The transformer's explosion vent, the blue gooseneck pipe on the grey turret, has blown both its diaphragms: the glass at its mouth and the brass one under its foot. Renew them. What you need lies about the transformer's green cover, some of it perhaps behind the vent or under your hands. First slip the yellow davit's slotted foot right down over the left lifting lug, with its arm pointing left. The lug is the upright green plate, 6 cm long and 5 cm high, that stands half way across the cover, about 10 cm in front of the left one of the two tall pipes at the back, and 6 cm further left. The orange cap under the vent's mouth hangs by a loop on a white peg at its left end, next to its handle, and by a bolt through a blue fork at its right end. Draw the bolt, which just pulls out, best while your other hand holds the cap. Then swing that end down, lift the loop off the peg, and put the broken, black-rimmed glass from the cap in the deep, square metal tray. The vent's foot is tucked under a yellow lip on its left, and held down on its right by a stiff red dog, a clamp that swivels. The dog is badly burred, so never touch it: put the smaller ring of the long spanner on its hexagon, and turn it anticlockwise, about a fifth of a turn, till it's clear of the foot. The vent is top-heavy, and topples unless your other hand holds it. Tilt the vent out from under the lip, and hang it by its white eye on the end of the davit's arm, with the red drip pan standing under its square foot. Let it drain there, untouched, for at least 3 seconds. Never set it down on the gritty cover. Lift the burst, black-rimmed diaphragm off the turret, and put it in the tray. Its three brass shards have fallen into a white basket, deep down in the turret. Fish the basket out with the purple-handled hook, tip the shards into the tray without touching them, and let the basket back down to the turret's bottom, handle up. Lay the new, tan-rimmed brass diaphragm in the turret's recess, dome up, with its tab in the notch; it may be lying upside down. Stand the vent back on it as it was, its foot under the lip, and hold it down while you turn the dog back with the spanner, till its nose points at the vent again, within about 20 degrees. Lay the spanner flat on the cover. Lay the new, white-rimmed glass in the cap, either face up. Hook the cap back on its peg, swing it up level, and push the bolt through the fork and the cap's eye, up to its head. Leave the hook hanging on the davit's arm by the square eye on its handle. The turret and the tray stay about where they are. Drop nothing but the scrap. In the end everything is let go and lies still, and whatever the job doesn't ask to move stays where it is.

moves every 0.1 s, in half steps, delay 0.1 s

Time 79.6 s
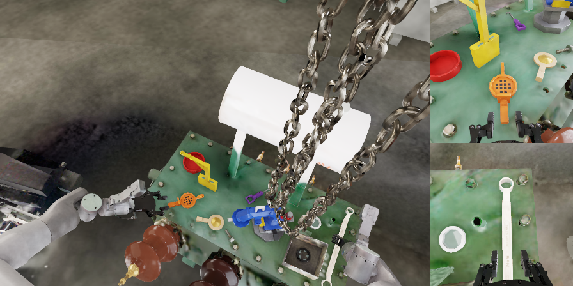C559 R611766315523587544589500454035e606679213 L458766346582551525529500404033e374682277

hold
R503510503
R507522506
R504528505
R501522502
R501518502
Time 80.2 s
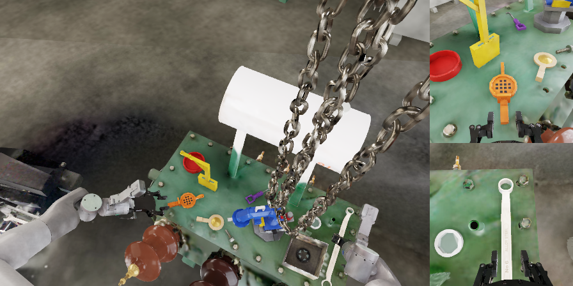C559 R612769316523587545589500454035e605680214 L458766346582551525529500404033e374682277

R501518502
R501518502
R499518503
R501518502
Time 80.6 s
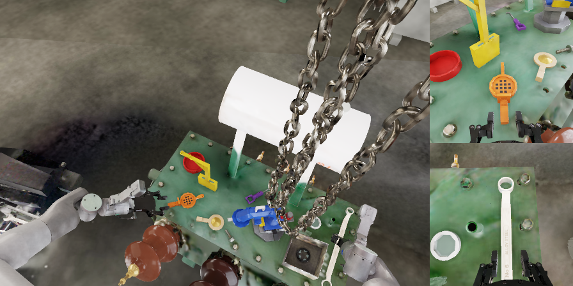C559 R612772317523587544589500454035e604681215 L458766346582551525529500404033e374682277

R498514501
R499508498
hold
hold
